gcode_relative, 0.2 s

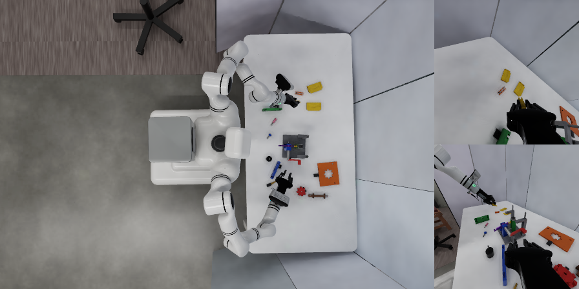R 343 -149 102, 43 77 -47, 88 -48 1, 22. L 393 222 112, 68 1 -73, 49 -74 45, 13. Camera -17 -50 2007, 0 3 -100, 100 -2 0

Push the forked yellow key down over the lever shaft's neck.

T1 G91 G1 X0.0 Y0.0 Z0.0 A0.0 B0.0 C0.0 S21.0
T2 G91 G1 X-13.2 Y-49.4 Z13.7 A-8.9 B7.0 C5.0 S0.0
